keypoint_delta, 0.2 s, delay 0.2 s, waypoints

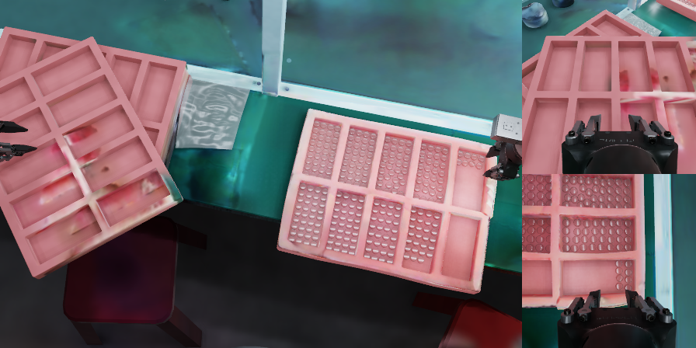R 462 1181 403, -7 99 12, 22 -10 97, 38. L -457 1115 436, 50 82 28, 50 -1 -86, 44. Camera 1249, 0 95 31, 100 0 0

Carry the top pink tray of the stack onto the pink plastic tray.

R423472489473496497475496507 L518530509497500503503500493
